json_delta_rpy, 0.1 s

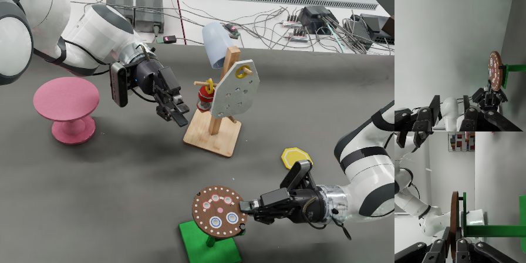R 182 -36 163, 0 100 1, 1 1 -100, 8. L 355 95 276, -90 -44 1, -1 -1 -100, 34. Camera -116 197 787, 63 -19 -75, -13 -98 14

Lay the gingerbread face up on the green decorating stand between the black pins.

{"right": {"position": {"x": 0.0, "y": 0.0, "z": -0.5}, "grip": 0.00}}
